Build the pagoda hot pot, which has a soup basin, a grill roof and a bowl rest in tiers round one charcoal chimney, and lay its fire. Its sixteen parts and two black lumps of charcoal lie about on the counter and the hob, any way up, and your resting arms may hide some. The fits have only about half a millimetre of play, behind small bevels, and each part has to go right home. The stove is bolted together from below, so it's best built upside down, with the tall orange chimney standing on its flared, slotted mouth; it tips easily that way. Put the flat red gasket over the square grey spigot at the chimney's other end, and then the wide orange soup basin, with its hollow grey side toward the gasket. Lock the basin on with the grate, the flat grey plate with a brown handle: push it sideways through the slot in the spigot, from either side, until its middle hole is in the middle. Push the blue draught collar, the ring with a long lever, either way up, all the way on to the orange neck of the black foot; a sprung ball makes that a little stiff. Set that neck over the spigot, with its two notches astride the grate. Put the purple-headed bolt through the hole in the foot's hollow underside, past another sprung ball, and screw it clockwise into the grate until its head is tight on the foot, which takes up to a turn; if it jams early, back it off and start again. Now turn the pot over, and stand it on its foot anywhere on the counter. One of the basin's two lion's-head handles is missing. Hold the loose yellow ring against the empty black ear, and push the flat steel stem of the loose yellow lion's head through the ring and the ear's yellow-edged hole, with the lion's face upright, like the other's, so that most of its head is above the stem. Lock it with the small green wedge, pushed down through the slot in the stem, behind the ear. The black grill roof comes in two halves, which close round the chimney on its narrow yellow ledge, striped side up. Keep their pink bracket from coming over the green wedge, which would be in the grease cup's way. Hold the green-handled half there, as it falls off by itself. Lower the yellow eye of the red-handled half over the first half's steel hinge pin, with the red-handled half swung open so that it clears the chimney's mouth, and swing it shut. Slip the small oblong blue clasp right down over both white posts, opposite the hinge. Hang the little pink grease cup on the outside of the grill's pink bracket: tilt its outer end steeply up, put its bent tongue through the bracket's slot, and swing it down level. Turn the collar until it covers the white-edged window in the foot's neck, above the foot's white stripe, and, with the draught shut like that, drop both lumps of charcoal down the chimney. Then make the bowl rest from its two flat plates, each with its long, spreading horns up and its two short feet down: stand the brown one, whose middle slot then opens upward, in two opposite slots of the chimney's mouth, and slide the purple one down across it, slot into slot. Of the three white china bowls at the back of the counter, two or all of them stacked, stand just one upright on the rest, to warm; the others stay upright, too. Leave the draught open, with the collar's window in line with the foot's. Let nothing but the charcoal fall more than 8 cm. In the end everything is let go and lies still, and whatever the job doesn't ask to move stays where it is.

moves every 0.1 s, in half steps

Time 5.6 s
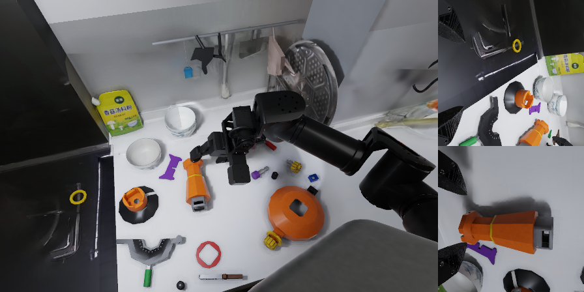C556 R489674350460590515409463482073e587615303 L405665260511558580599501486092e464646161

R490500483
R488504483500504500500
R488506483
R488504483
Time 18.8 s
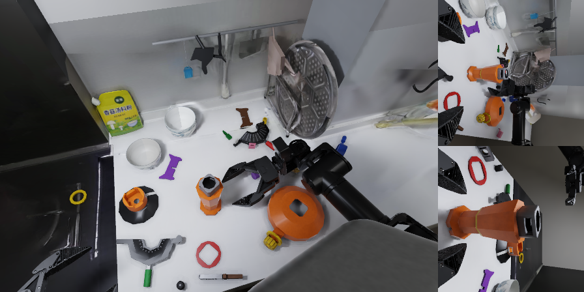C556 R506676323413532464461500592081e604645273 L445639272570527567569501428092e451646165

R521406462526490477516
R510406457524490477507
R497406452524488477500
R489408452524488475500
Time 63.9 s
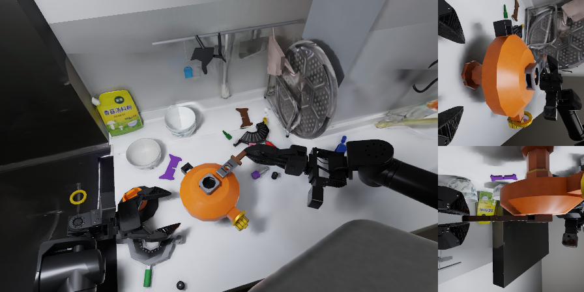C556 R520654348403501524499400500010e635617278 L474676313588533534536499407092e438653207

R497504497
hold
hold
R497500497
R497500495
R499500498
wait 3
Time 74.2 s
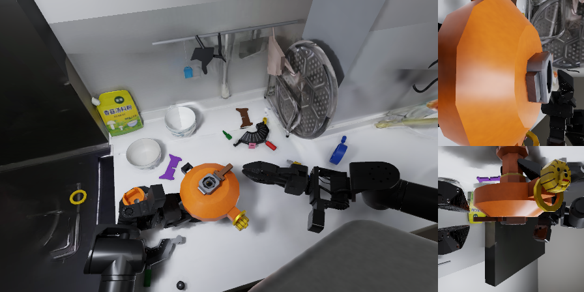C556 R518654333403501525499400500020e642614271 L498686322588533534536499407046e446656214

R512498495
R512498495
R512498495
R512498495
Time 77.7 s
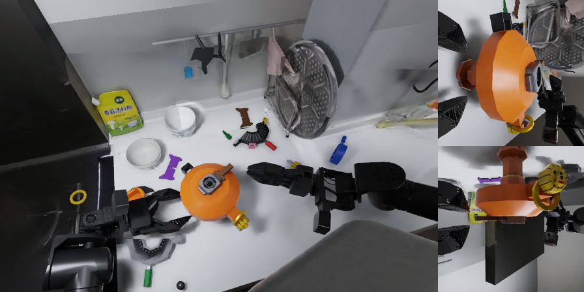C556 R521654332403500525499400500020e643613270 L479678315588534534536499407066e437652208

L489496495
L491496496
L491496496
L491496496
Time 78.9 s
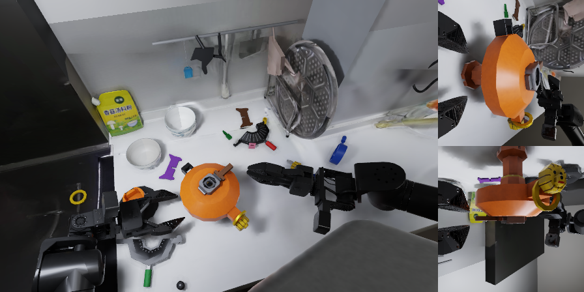C556 R521654332403500525499400500020e643613270 L475676314588534534536499407066e435651207

L493498496
L497498497
hold
hold
hold
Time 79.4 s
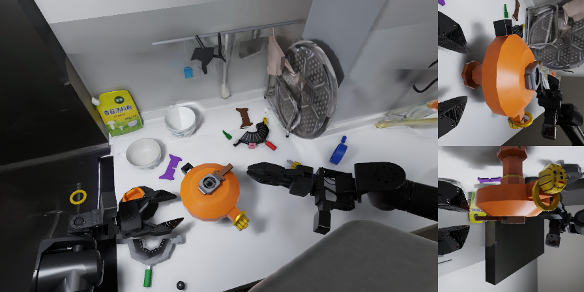C556 R521654332403500525499400500020e644612270 L474676313588534534536499407066e435651206

R504502501495504485533
R508504502493510470533
R516494504494512466524
R520494503492510465509
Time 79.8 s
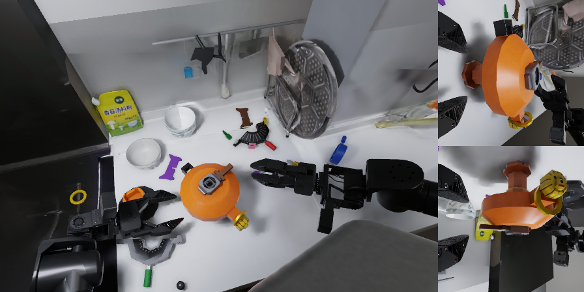C556 R524656333408523531478403506051e648605268 L474676313588534534536499407066e435651206

R529494507492510465500
R535492510494510466500
R544494512494512464500
R550494514494512466500
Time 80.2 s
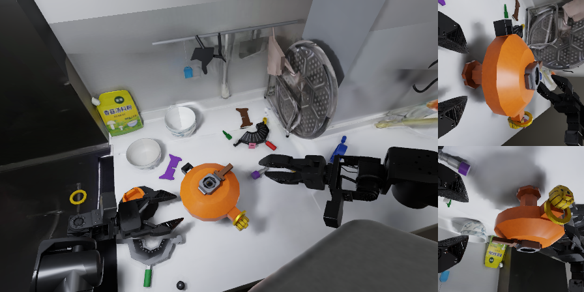C556 R533656335420549536453413515052e651595265 L474676313588534534536499407066e435651206

R556494513494512466500
R562494517494514466500
R565494519494512466500
R567494520495512468500
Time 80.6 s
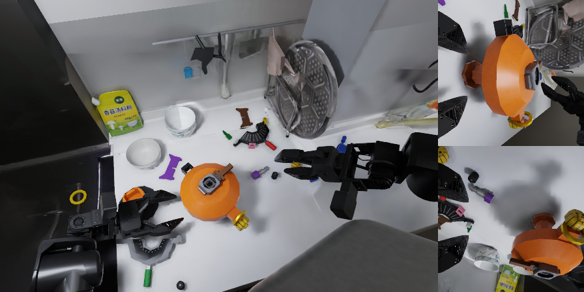C556 R547656338440569539434429525052e653589263 L474676313588534534536499407066e435651206

R543492516499508479500
R544496512496508481500
R560500514496510474500
R553496519497510479500
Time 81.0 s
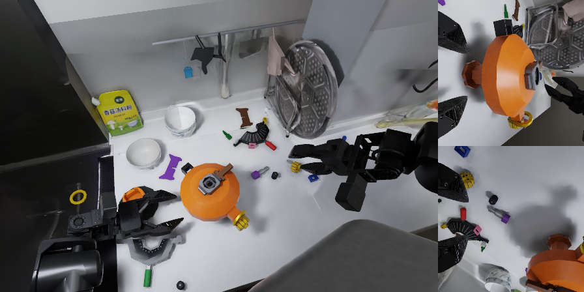C556 R558656340455580540425442531052e654587262 L474676313588534534536499407066e435651206

R553496519499510479500
R565500519497512477500
R563500519497510477500
R563500521499510477500
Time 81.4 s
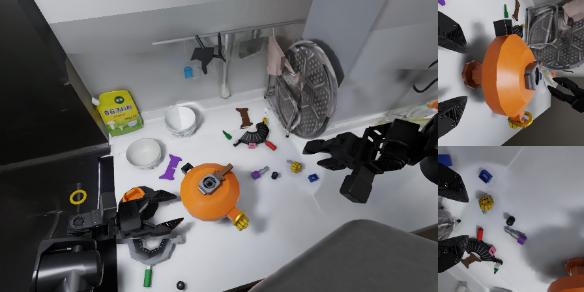C556 R571657344472587541419456538052e654586262 L474676313588534534536499407066e435651206

R565502521499510477500
R563502521497510477500
R563504521497512477500
R565506521500512475500
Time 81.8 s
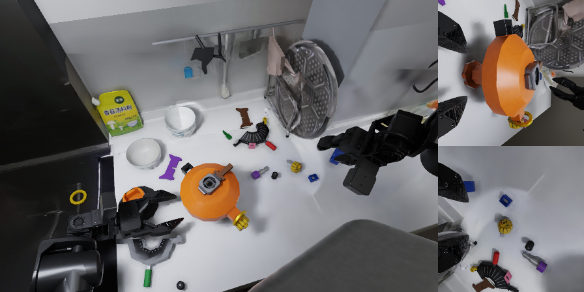C556 R585658348492591541415472545052e653587263 L474676313588534534536499407066e435651206

R557508520501510478500
R549512520501510478500
R545518519499510477500
R538518515498510481500
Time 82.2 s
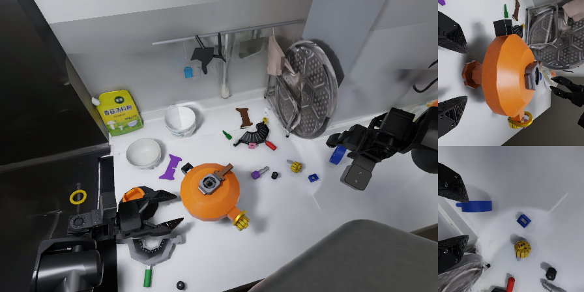C556 R596660352510590542415486550052e651591266 L474676313588534534536499407066e435651206

R524512510499506487500
R517514508500506490500
R514516510501506488500
R511518507500504490500
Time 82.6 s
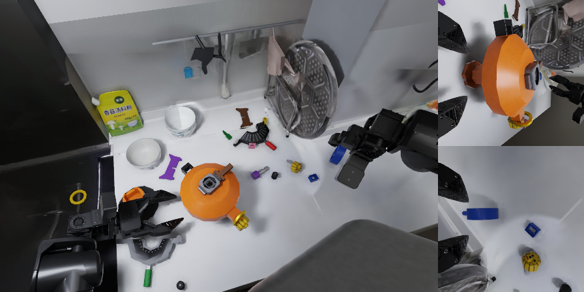C556 R600662354520589542416493554052e650594269 L474676313588534534536499407066e435651206

R507516504500504492500
R510514502497504493500
R505514503497504495500
R507512504499504494500
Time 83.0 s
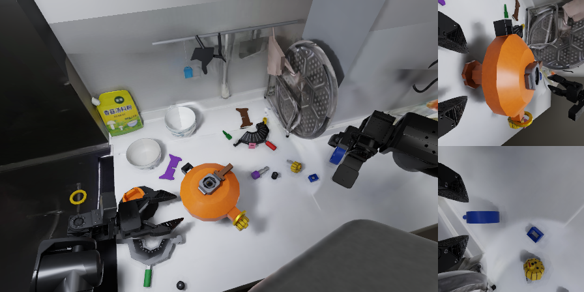C556 R601665355525588541417498556052e648597271 L474676313588534534536499407066e435651206

R505512503501502494500
R506510501499502494500
R504508499
R500504500
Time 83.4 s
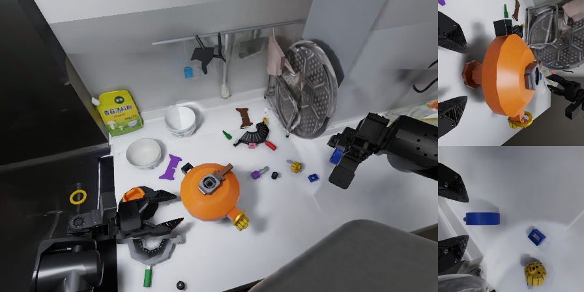C556 R602666355528587541418500557052e647599272 L474676313588534534536499407066e435651206

hold
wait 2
R506522508
R511536515
R510532509
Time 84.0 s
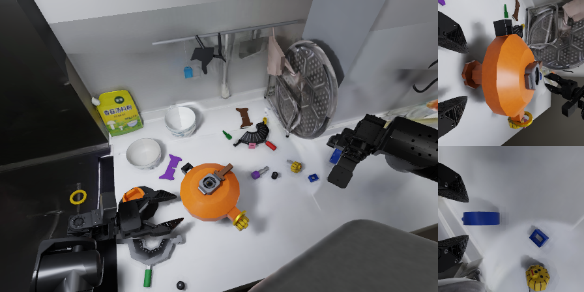C556 R604670357529587541418500557052e647600272 L474676313588534534536499407066e435651206

R506526508
R506524510
R506526508
R507520506
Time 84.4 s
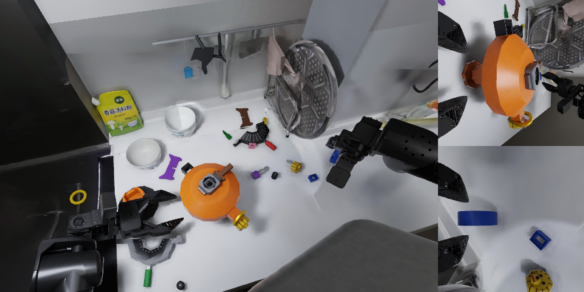C556 R605674359529587541418500557052e646601273 L474676313588534534536499407066e435651206

R505516503
R503514503
R501514502
R501514502
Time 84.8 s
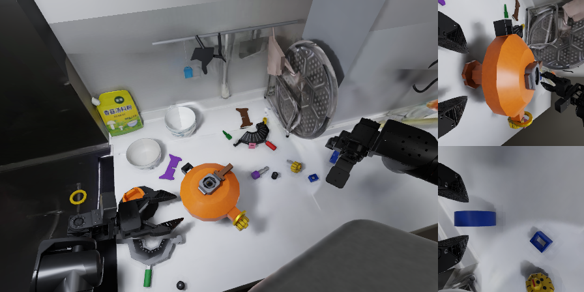C556 R606676360529587541418500557052e645602273 L474676313588534534536499407066e435651206

R503514505
R503512503
R502508500500500500460
R499504498500500500460
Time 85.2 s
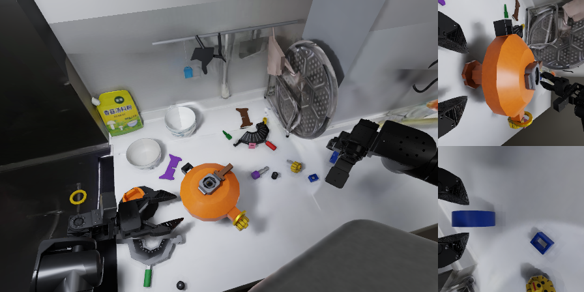C556 R606678361529587541418500557035e645603273 L474676313588534534536499407066e435651206

R499502498500500500460
R498502500500500502475
R498502500500500502476
R500502500500500500476
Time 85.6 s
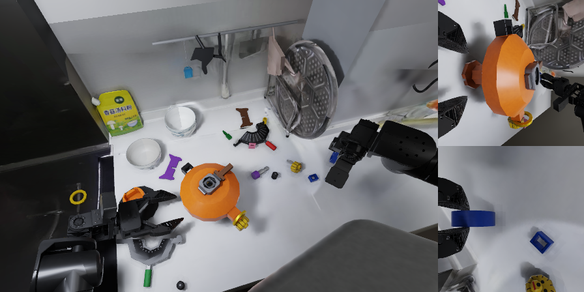C556 R606678361528587541418500557026e646602273 L474676313588534534536499407066e435651206

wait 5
R504476484
R507450471
R509432469
R509430469
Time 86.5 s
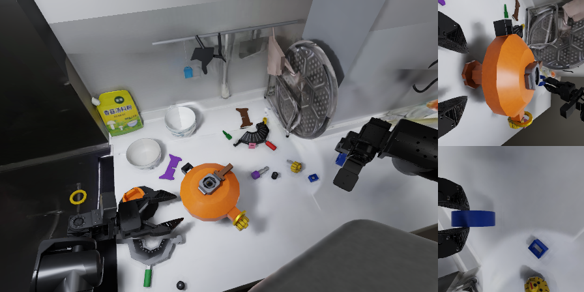C556 R607670354528587540418501557026e649597270 L474676313588534534536499407066e435651206

R506456485
R502480500
R500492502
R500494502
R501494504
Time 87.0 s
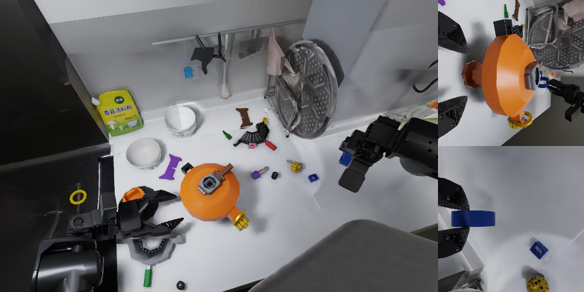C556 R608666353528587541418500557026e650594268 L474676313588534534536499407066e435651206

R501494504
R501496502
hold
hold
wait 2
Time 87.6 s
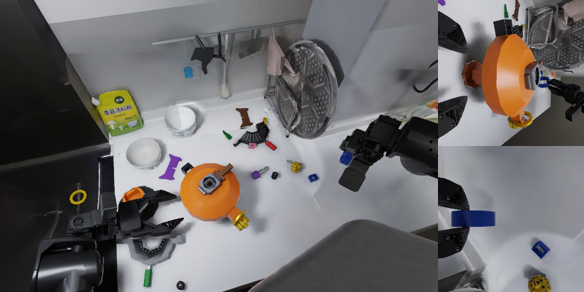C556 R608666353529587541418500557026e650594268 L474676313588534534536499407066e435651206

L493492496500500500527
L485482494500502502527
L481476495501502504521
L482474496501502504509
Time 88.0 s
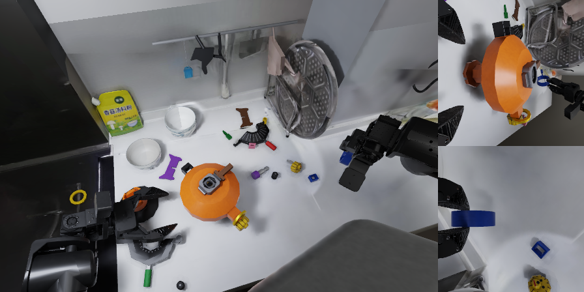C556 R608666353529587541418500557026e650594268 L471673312588535533535499406092e433650206

L482474496
L482474496499502504500
L484478498
L493474503
